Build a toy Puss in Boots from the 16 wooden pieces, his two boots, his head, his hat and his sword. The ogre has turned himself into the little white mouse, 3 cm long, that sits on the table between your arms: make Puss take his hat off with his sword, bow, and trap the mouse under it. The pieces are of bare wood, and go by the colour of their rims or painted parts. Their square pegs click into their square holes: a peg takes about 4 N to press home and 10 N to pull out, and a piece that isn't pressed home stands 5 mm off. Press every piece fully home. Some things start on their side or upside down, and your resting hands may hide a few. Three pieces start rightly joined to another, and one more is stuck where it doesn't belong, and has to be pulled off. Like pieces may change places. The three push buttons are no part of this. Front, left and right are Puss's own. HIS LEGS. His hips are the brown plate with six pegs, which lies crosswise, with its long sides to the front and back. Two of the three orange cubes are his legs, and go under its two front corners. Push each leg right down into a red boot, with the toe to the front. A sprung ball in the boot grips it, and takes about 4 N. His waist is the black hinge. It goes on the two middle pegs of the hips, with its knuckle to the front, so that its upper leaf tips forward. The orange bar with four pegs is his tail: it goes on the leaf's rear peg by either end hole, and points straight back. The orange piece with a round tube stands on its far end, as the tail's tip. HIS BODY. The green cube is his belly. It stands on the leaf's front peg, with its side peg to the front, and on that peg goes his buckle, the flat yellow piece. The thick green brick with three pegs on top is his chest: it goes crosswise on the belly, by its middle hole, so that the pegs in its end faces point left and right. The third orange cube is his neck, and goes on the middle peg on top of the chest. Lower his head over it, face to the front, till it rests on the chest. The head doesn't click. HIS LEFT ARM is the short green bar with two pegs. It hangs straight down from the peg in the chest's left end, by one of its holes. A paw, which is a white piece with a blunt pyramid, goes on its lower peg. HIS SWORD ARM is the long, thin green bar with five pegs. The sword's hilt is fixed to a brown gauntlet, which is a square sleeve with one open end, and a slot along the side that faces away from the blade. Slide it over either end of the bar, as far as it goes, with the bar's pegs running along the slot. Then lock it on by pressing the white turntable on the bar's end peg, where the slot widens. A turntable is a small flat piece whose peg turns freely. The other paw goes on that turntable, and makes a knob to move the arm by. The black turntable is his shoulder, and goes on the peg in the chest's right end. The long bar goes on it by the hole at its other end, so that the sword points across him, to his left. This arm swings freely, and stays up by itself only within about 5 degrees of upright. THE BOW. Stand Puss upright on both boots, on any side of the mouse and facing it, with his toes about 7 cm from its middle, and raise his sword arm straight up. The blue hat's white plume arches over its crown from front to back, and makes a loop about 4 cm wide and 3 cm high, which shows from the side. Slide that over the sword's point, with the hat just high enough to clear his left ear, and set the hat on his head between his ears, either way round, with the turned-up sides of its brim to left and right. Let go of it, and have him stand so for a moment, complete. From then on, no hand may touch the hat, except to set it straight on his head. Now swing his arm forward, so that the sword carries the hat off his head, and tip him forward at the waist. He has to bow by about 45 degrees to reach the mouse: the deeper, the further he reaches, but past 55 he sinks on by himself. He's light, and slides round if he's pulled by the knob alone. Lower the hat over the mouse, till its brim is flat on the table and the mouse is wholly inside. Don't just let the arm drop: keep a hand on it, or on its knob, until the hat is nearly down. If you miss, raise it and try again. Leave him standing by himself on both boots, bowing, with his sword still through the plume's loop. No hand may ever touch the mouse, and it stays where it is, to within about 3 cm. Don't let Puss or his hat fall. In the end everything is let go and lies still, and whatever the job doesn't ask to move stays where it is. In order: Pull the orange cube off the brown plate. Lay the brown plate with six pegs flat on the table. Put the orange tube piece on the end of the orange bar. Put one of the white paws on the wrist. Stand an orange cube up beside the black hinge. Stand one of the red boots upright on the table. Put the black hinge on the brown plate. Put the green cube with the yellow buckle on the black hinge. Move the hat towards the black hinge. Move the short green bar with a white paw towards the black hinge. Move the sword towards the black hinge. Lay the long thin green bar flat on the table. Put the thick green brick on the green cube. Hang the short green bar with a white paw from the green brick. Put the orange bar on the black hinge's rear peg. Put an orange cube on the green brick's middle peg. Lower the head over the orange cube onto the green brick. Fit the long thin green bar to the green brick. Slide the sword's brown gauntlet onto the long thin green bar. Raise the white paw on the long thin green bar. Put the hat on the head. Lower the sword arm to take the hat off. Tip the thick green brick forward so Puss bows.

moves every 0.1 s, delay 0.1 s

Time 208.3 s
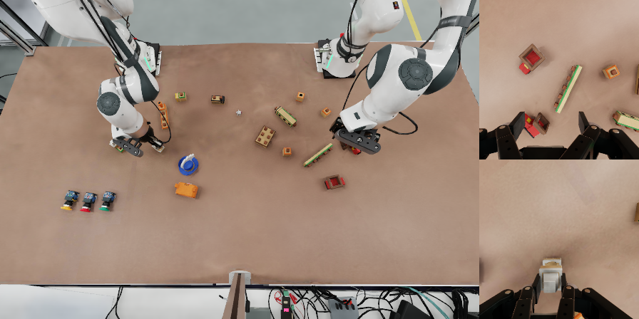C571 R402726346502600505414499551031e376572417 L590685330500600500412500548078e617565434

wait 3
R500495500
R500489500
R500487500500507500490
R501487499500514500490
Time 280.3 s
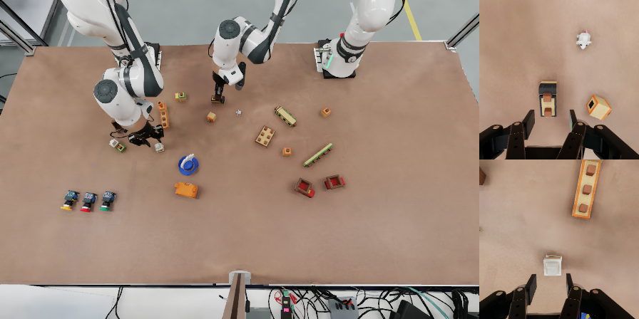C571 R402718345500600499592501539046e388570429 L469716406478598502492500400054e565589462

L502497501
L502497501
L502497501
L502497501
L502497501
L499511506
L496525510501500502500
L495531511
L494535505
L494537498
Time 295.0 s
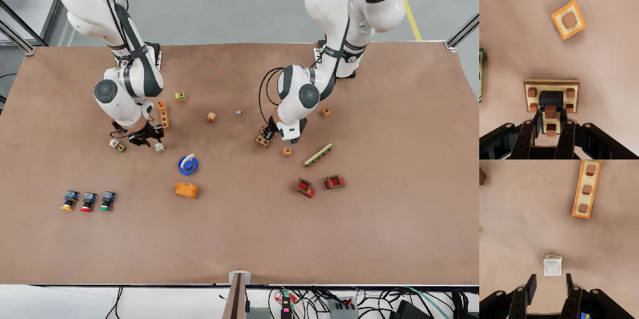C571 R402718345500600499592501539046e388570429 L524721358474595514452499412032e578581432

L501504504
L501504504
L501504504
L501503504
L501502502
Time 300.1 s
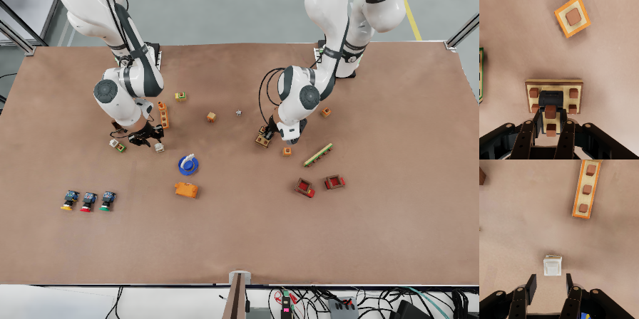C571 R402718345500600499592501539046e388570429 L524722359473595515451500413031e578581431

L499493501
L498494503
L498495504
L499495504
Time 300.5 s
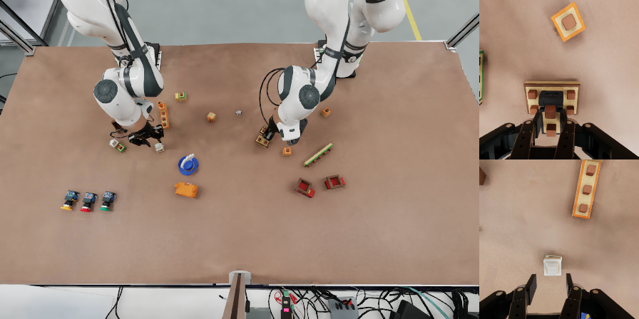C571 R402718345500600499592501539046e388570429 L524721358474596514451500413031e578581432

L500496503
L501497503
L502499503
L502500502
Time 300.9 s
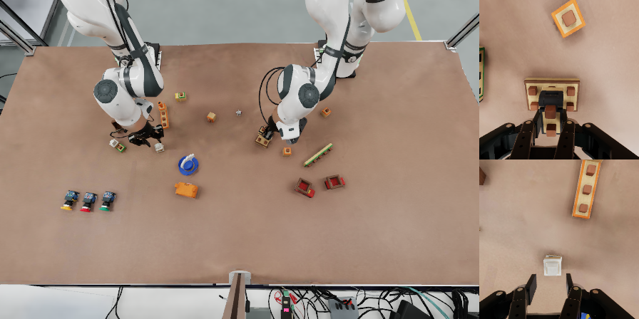C571 R402718345500600499592501539046e388570429 L524720359474595514451500413031e578581432

L502501502
L502501502
L502501502
L501500501
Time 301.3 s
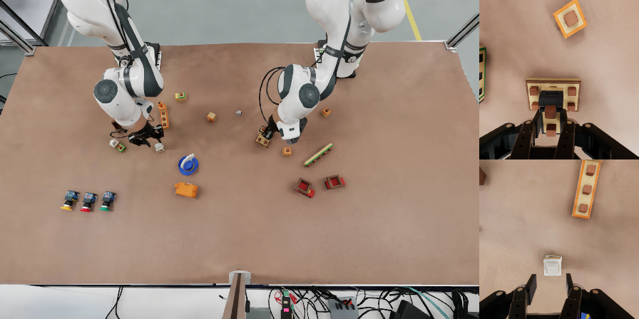C571 R402718345500600499592501539046e388570429 L524720359474595515452500413031e579581432

hold
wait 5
L500503499500500501490
L500505499501500502490
L500506499
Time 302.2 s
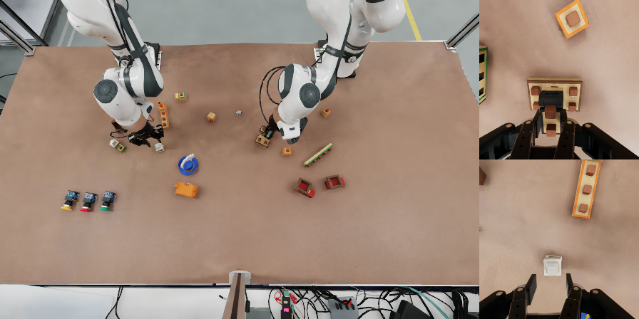C571 R402718345500600499592501539046e388570429 L524720360474595515452501412031e579580432

L499506498
L498505498
L497504498
L497504498
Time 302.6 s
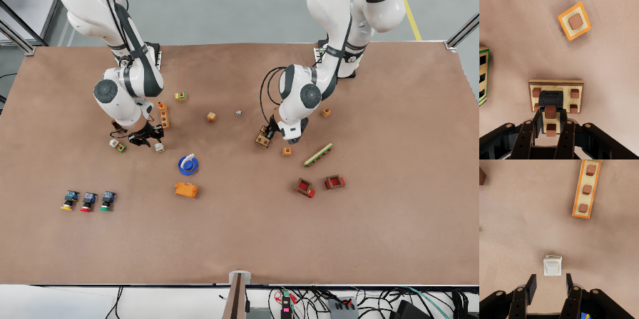C571 R402718345500600499592501539046e388570429 L525720360474595515452501412031e579581432

L496504498
L496504498
L496503498
L497503498
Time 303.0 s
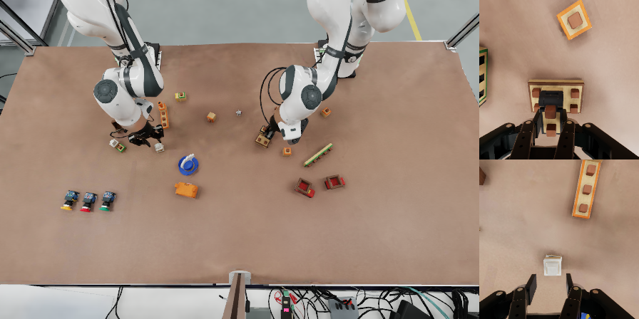C571 R402718345500600499592501539046e388570429 L525721360472595516451500413031e579581431

L498503498
L498503498
L499503498
L499503497
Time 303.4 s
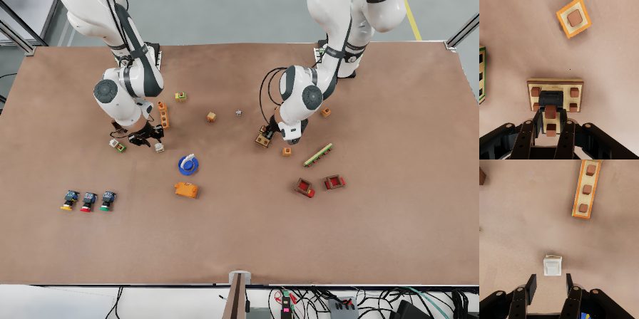C571 R402718345500600499592501539046e388570429 L524721360472595516452500412031e579581431

L499502497
L499501497
L499500498
hold
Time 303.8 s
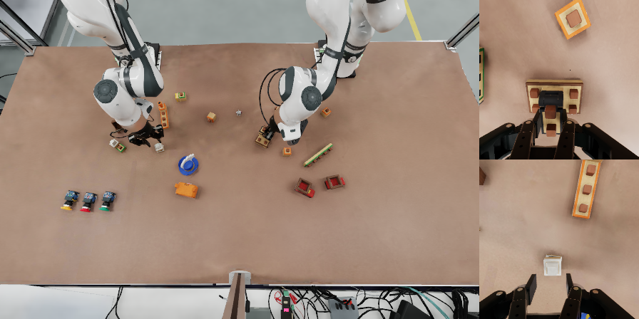C571 R402718345500600499592501539046e388570429 L524722359472595516451500413031e578581431

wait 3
L501500500
L501501500
L500502500
L500503501
L500503501
L500504501
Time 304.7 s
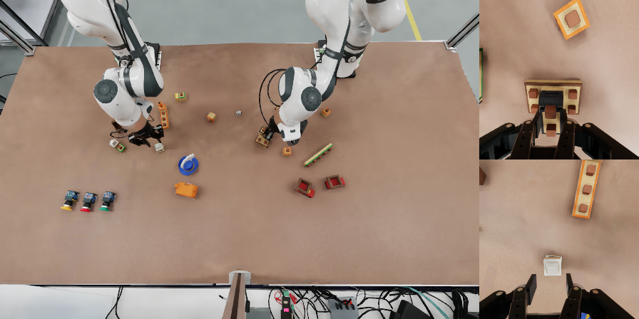C571 R402718345500600499592501539046e388570429 L524722359472595516452500412031e578582431

L500504500
L500505500
L500505500
L500504500
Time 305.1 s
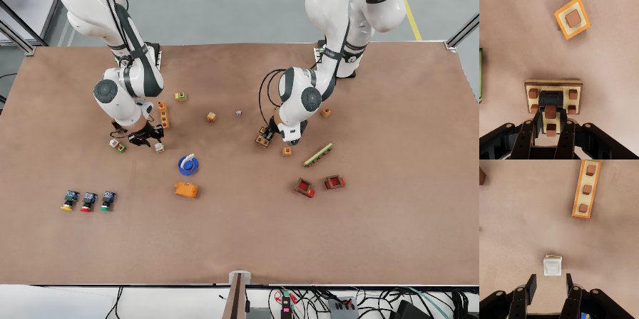C571 R402718345500600499592501539046e388570429 L524722359472595516452500412031e578582431

L499503500
L499502500
hold
hold
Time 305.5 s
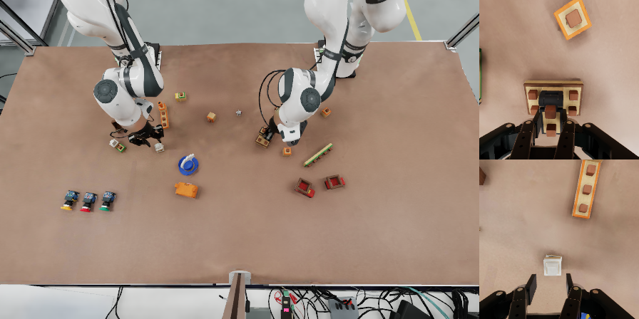C571 R402718345500600499592501539046e388570429 L524723359472595516452501412031e577582430

hold
hold
L500502500
L500504500
L501507501
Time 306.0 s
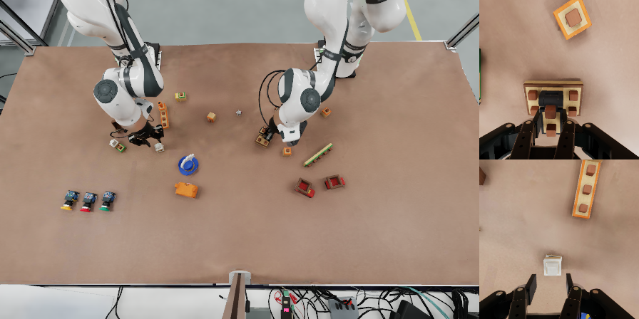C571 R402718345500600499592501539046e388570429 L524723359472595516451501413031e577582430

L502510502
L504514504499500500490
L505518505499500501490
L506518506
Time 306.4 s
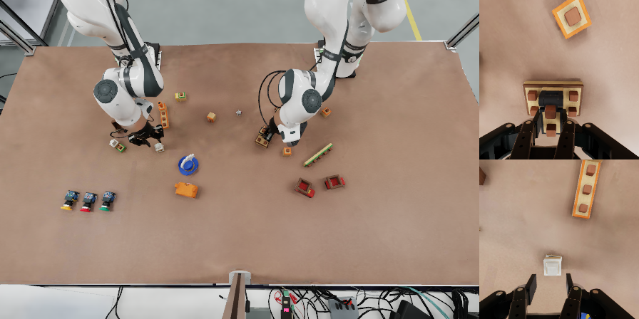C571 R402718345500600499592501539046e388570429 L524724359469594516452499412031e577583430

L507517506497500498490
L507515506497500496490
L507515506497500494490
L508513506499500494490
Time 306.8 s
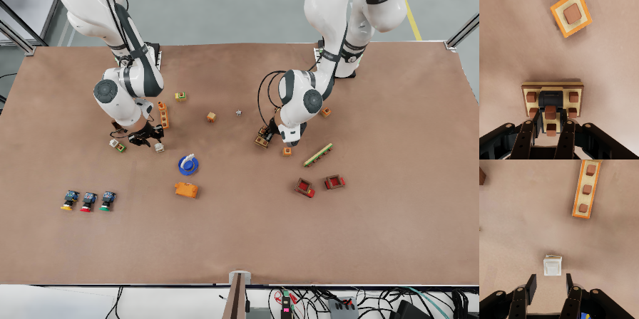C571 R402718345500600499592501539046e388570429 L523725359468594515452498412032e577583429

L508513506500500493490
L508513506501500493490
L508513506502500494490
L508513506503500495490
L508513506503500496490
L508513506502500497490
L508513506
L508513506500500496490
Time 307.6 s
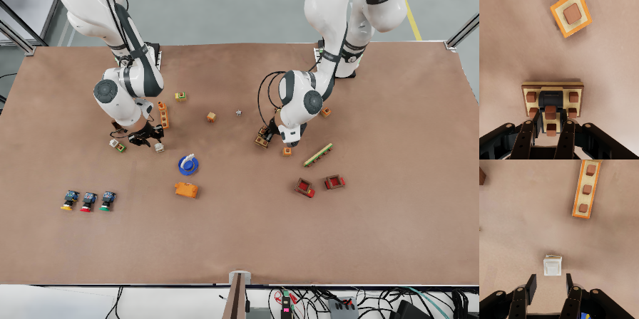C571 R402718345500600499592501539046e388570429 L523725359468593516452499412031e577583429

L508513506500500495490
L506506504500500495490
L504500501500500495490
L504496501500500495490
L504492500500500495490
L504492500500500495490
L503492500500500496490
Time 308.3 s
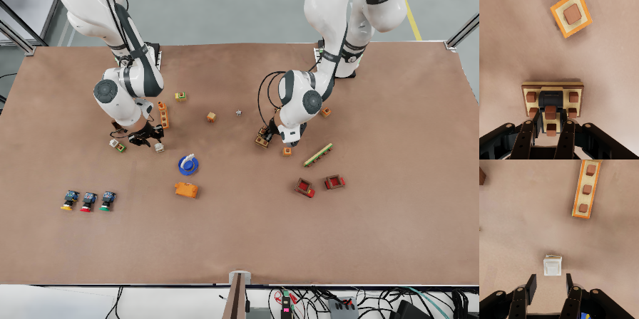C571 R402718345500600499592501539046e388570429 L523725359469594516452499413031e577583429

L503493501500500497490
L503494501500500497490
L503494501500500497490
L503494501500500497490
L503494501500500497490
L503494501500500497490
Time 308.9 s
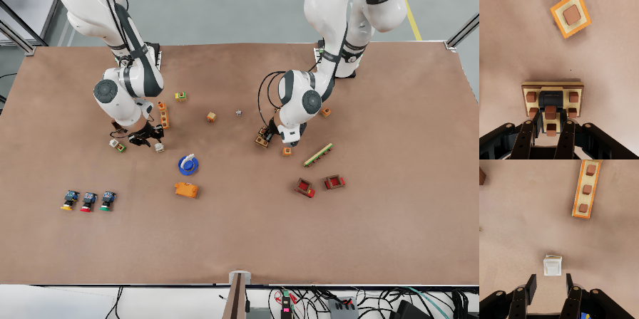C571 R402718345500600499592501539046e388570429 L523725359470594516451499413031e577583429

L503494501
L502495501
L501495501
L500496501
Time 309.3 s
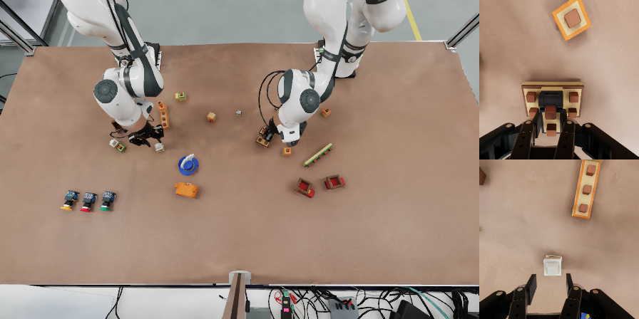C571 R402718345500600499592501539046e388570429 L524724359473595516451501413031e577583430

L500497501
L499497501
L499497501
L499497501
L499497501
L500498501
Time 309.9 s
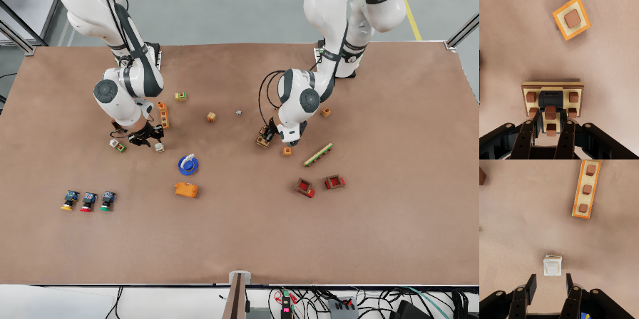C571 R402718345500600499592501539046e388570429 L524724359472595516451501413031e577583430

hold
hold
hold
hold
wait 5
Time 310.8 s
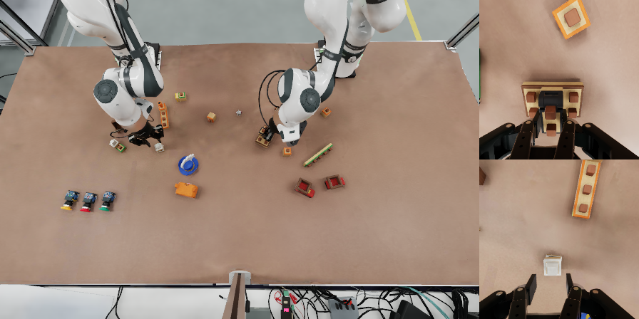C571 R402718345500600499592501539046e388570429 L524723359472595516451501413032e577582430

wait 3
L500502500
L500505500
L500505500
L499505500
L498504499499500500514
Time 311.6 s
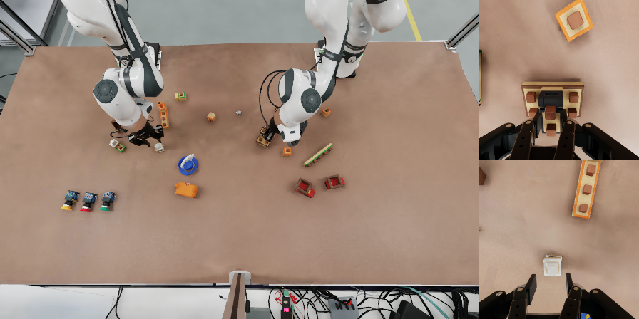C571 R402718345500600499592501539046e388570429 L525724359472595516452501412032e578582430

L498504499499500500513
L498504499499500500513
L498504499499500500507
L498504499
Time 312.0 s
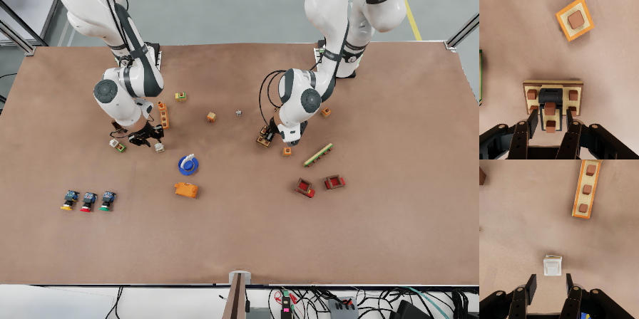C571 R402718345500600499592501539046e388570429 L525724360472595517452501412044e577582430

L499504498
L499503498
L500503498
L500503498
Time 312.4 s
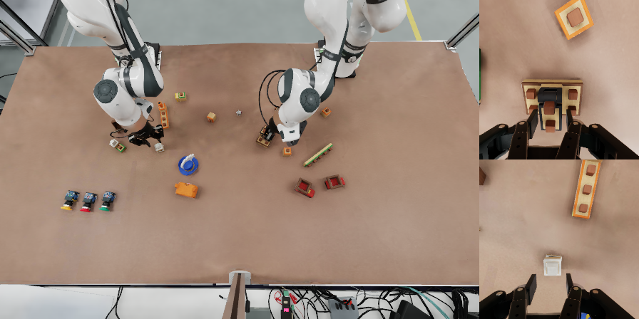C571 R402718345500600499592501539046e388570429 L524724360472595516452501412044e578582429

L500503499
L500503499
L506505496503500504500
L512507492505500508500
L513507492506500509500
L512505493505501508500
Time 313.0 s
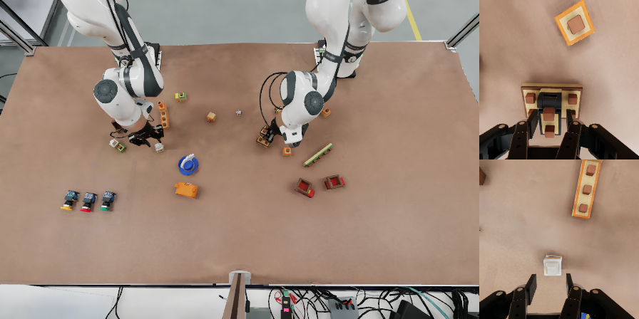C571 R402718345500600499592501539046e388570429 L527726358468593518453501412044e578583427

L504502497504501505500
L497499501502501503500
L493498503502501502500
L492498503
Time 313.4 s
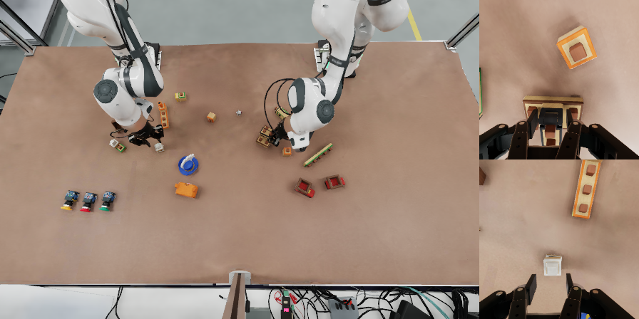C571 R402718345500600499592501539046e388570429 L530727357465592520453501412044e579583424

L493498502501501502460
L493498501501501502460
L494498501501501502460
L496499500500501501469
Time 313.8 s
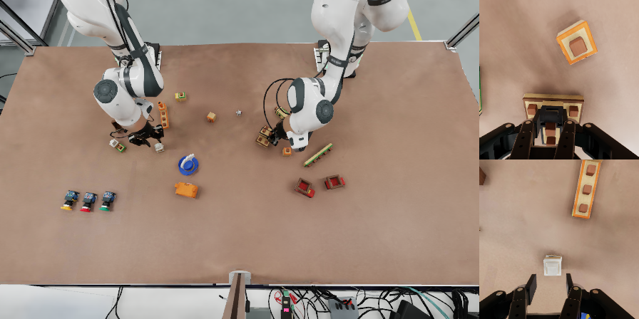C571 R402718345500600499592501539046e388570429 L529726357464591521452502412032e579583424

L498500499500501501469
L499500498500500500469
L500500498
L500501498
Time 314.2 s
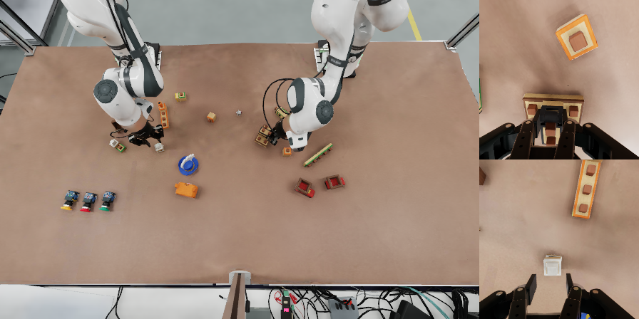C571 R402718345500600499592501539046e388570429 L528726358464591521452501412032e579584424

hold
hold
L501494499
L501488500
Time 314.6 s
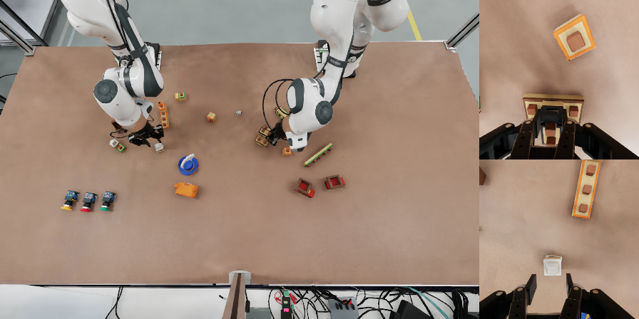C571 R402718345500600499592501539046e388570429 L528726357464591521452501412032e579584424

L501464500
L501441502
L502445505
L502456508
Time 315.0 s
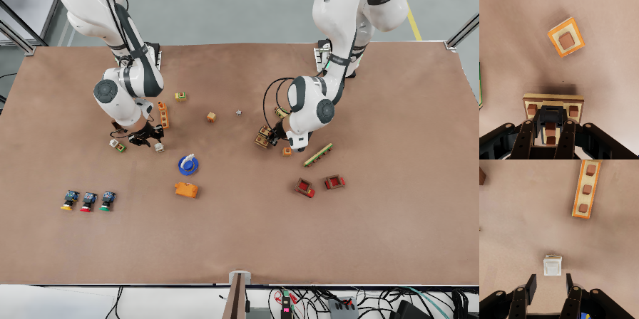C571 R402718345500600499592501539046e388570429 L527718354464591520452501412032e581581426

L506474510
L510490512
L511496512501501497490
L510496512501501497490
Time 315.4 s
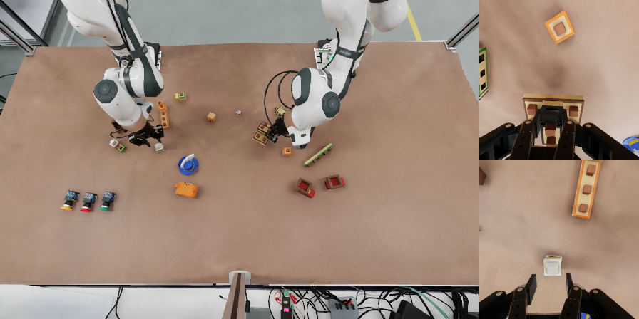C571 R402718345500600499592501539046e388570429 L527713355463590521452500412032e585578428

L507494509
L503492506
L501493503
L500496501
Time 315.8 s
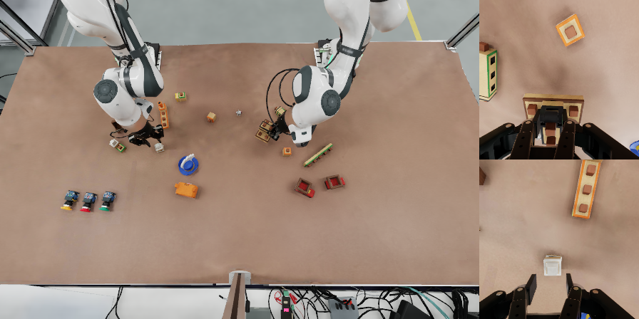C571 R402718345500600499592501539046e388570429 L528711357464591522452502413032e587577429

hold
L500503498
L500504498
L499503498
